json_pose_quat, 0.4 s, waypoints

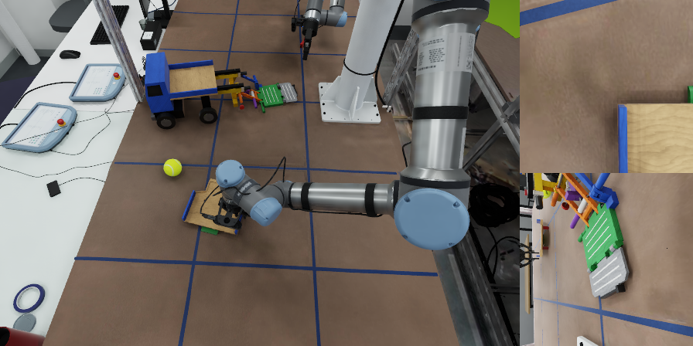R 203 -219 104, 16 83 -53, -9 -53 -85, 87. L 463 629 45, -4 -13 -99, 97 -24 0, 28. Camera 379 1118 998, 2 -57 -82, -100 -3 0
{"right": {"position": [0.203, -0.219, 0.104], "rotation": [0.481, -0.872, 0.076, -0.049], "gripper": 0.087}, "left": {"position": [0.463, 0.629, 0.045], "rotation": [0.039, 0.784, 0.617, -0.054], "gripper": 0.028}}

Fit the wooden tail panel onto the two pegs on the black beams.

{"right": {"rotation": [0.478, -0.874, 0.073, -0.052]}, "left": {"position": [0.462, 0.628, 0.044], "rotation": [0.045, 0.784, 0.617, -0.060]}}
